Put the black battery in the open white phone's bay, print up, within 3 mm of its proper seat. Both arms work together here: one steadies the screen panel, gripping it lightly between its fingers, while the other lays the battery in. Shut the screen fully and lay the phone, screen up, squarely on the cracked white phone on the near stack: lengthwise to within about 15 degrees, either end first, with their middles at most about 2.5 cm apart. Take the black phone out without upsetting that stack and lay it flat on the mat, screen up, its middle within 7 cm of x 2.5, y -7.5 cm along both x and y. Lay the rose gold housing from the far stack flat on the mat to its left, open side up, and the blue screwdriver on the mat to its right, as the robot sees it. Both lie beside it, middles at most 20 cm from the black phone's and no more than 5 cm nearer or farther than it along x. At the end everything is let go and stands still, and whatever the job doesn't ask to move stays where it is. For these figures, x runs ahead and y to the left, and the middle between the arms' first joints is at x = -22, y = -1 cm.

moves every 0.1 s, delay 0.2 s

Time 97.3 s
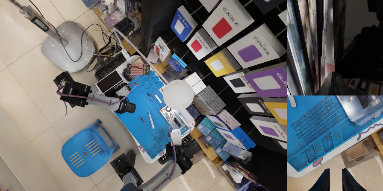C587 R542765197499600508600500507014 L452795271470586542547551428000

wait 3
L500499502501500500500
L498499504502500501500
L497500505503500502500
L496500505504500503500
L496503505503500503500
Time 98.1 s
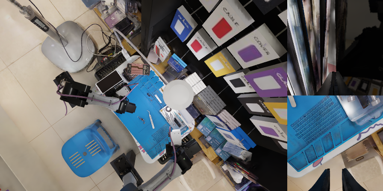C587 R542765197499600508600500507014 L453794272470585543547552429000

L497505504502500502500
L497508503
L497509502
L497509502
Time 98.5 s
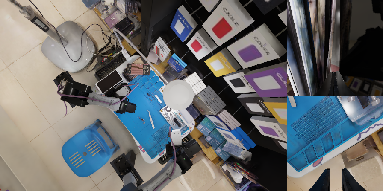C587 R542765197499600508600500507014 L452794273470584545546554430000

L497508502
L497507502
L497507502
L497506502
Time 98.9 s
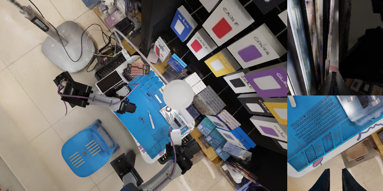C587 R542765197499600508600500507014 L452795273469584545546554430000

L497504502
L498502501
L498501501
hold
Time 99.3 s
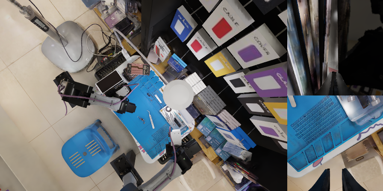C587 R542765197499600508600500507014 L452796273469584546546555430000

hold
hold
hold
L500500499
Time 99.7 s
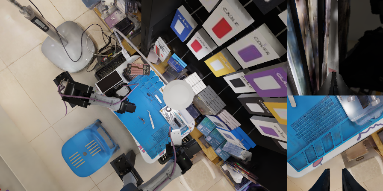C587 R542765197499600508600500507014 L452796273469584545546555430000

L502501497498500500500
L505501492496499498500
L509501487493500496500
L513501481491500494500
L517501475489500493500
L521501472487500491500
L524500470486500490500
L522499474488501491500
L519497478491501492500
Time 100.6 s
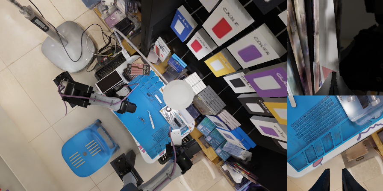C587 R542765197499600508600500507014 L453797271469586541548551429000

L513493485490502491500
L509488491488502490500
L516481489484500487520
L525474486480498484520
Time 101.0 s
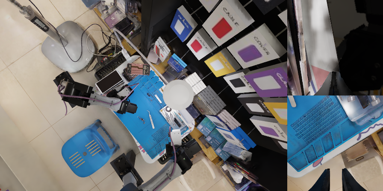C587 R542765197499600508600500507014 L454798268472589536550546427000

L532476485479497483540
L531480485481497484531
L529484485483498486518
L526485485486499488500
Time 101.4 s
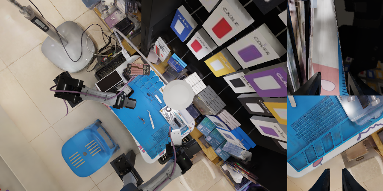C587 R542765197499600508600500507014 L458793268480595523558530425039

L525486485487499487538
L526485485488499487538
L527484486488499486520
L525485488489498487500
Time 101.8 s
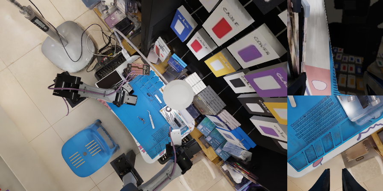C587 R542765197499600508600500507014 L461792267485598513563520425077

L525485488489498487500
L522486488491500488500
L518486488492501490500
L516487489494502491500
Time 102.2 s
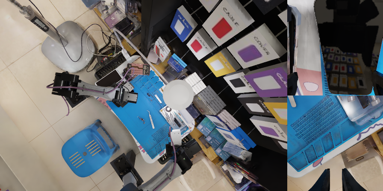C587 R542765197499600508600500507014 L464792266489599506567512427087

L514487490495502491500
L514487491495502491500
L513487491495502492500
L511490492496502493500
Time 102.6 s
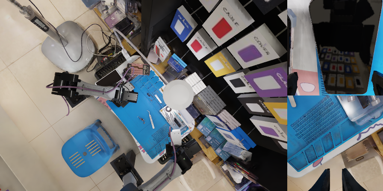C587 R542765197499600508600500507014 L466791266492600504567509427087

L507494494498502496500
L504498496
L502499498
hold
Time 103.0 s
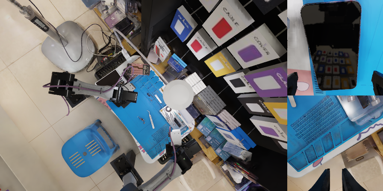C587 R542765197499600508600500507014 L468789264498600501568502426087

hold
L503509501500496500500
L504519501500492500500
L503524501500492500500
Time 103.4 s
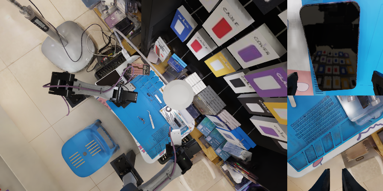C587 R542765197499600508600500507014 L469789264498600501567502426087

L499529501500493502500
L495529502501495504500
L495527501500496504500
R503503514500493500500 L495521501500497503500
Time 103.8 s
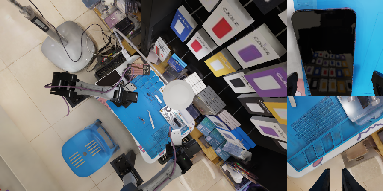C587 R542765197499600508600500507014 L471792264501600500570499428087

R505507528500486500500 L494517502500497503500
R506508531500486500500 L494513502501497504500
R507512535500483501500 L493512502501497504500
R508513536500482501500 L493512502501498504500
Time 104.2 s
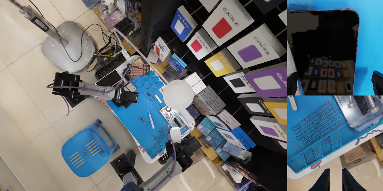C587 R543766201499600508599500514014 L471795264502600500570499429087

R508511532501484500500 L493512502501498504500
R506512535500482500500 L493511502501498504495
R506513537500481501500 L493511502501498504495
R506512533500483501500 L493511501501498504490
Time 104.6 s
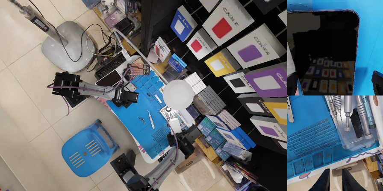C587 R545769212498600508595500530014 L471795264502600500571499429086

R505517533500483502500 L499499495500499503490
R503520532499482502500 L504488489500499503490
R503516525499486502500 L505487489499499502490
R500519523499488502500 L513487478499504501490
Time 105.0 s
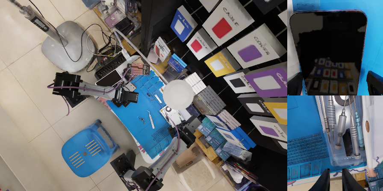C587 R547772223497600508589499546014 L470795264500600502572502430073

R499520518499490502500 L516490472499508501490
R502521520500491502500 L519493468500510502490
R502522519500492502500 L516495471500509502490
R502520517500493502500 L511495478501508502490
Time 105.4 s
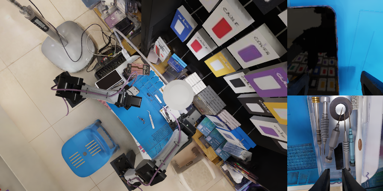C587 R548776230496600507583499556014 L476793257500600500569500427059

R502517514500494501500 L508495484501507502490
R501514513501495501500 L507495487501506502490
R501513511501496501500 L506495489501506501490
R501512510500496502500 L504495491501505501490
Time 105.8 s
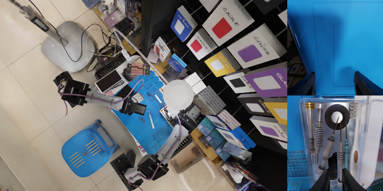C587 R548780234496600506580500560014 L480793250499600500564500423044

R501512509500497502500 L503495491501505501490
R500513508500497502500 L504495492501505501490
R498513506500497502500 L505495492501505501490
R498513507500497502500 L504495492501505501490
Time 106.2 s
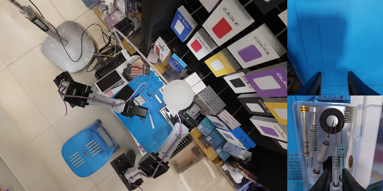C587 R549781236496600506578499562014 L482794247499600500561500421029

R498512507500497502500 L503495495501504501490
R498512506500498502500 L501495497501503501490
R499510505 L500495499501503501492
R500509505 L499495499501503501494
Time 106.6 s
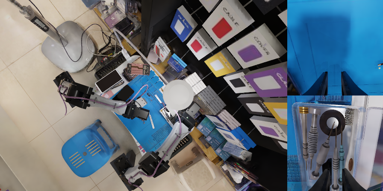C587 R549782236496600506577499563014 L484794245499600500560501420013

R499508504 L500495499501503500495
R499509504 L500495499
R499508503 L500496499
R499505503 L500496500
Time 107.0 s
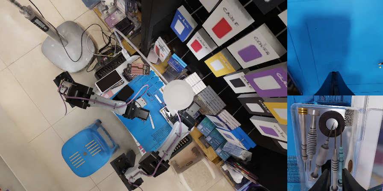C587 R549783237495600506577499564014 L483793244498600500559501419000

R500501502 L500497500
R500499502 L501498501
hold
hold
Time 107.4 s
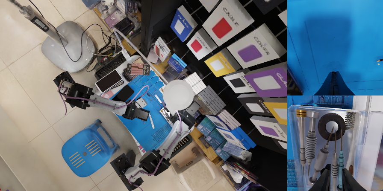C587 R549785237494600506576500564014 L483793244498600500558501418000

hold
hold
L497497506500498500530
L493495511500496500530
L489493515500494500540
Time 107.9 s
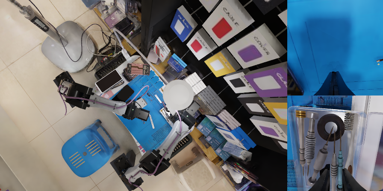C587 R549785238494600507576500565014 L483793244498600501557502418006

L486490519500493500531
L486488523499492498540
L486488526499490497527
L483493528499490498513
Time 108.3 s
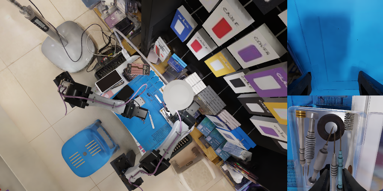C587 R549785238494600507576500565014 L480792247496600501559504419061

L485496526499490497500
L488498523499492497500
L494497515499494497500
L497497512499495496500
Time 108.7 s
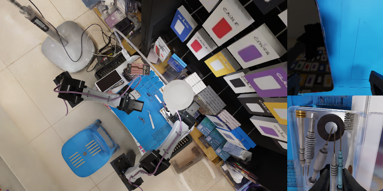C587 R549785238494600507576500565014 L474791256495600501565504424081

L497497511499495496500
L494498512499495497500
L495497512499495497500
L496497510499495497500
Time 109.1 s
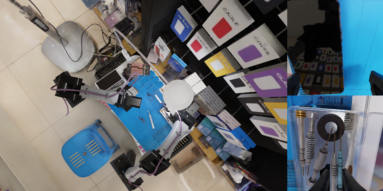C587 R549785238494600507576500565014 L472792259495600501567504426081

L496497510499496497500
L496497510499496497500
L496497509499496497500
L497497507499497497500
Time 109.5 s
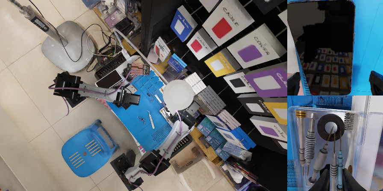C587 R549785238494600507576500565014 L470792262495600501570504428081

L499497504499497497500
L500496503499498497500
L500497503499498497500
L500497503499498497500
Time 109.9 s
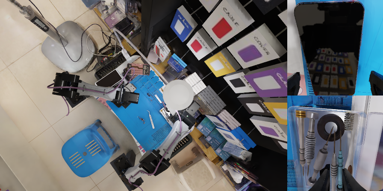C587 R549785238494600507576500565014 L469792263496600501571504429081

L500497503499498497500
L500496502
L501498500
hold
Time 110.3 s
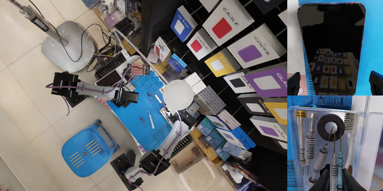C587 R549785238494600507576500565014 L469791264497600500571502430081

hold
hold
hold
hold
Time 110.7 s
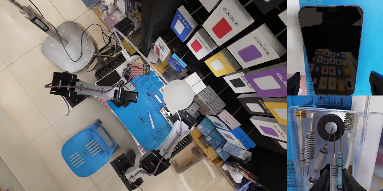C587 R549785238494600507576500565014 L470791264499600500571501430081

L500507500500499501500
L500514500500498501500
L500517500
L499520500
L499520500
L499520500
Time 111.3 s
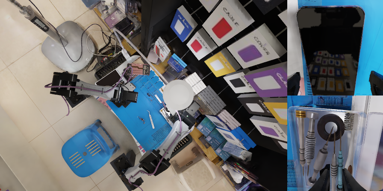C587 R549785238494600507576500565014 L470792264500600500572500431081

L500516500
L499512500
L499510500
L498509500
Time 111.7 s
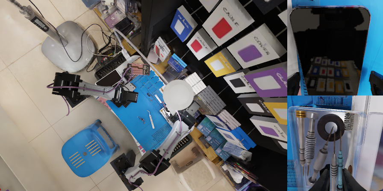C587 R549785238494600507576500565014 L470796264500600500573500431081

L497509500500500503495
L497509500500500503495
L497508500500500503490
L498504500500500502490
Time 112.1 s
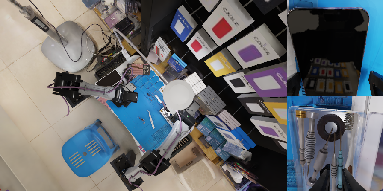C587 R549785238494600507576500565014 L470796264500600500573500431078

L499502500500500501490
L500502500500500500490
L500502500500500500495
L500502500500500500495
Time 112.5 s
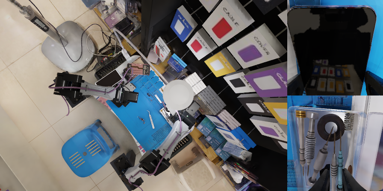C587 R549785238494600507576500565014 L469797264499600501573501431070

L504491494500500500495
L509480488500500500505
L517479477500504500500
L523480468500509500500
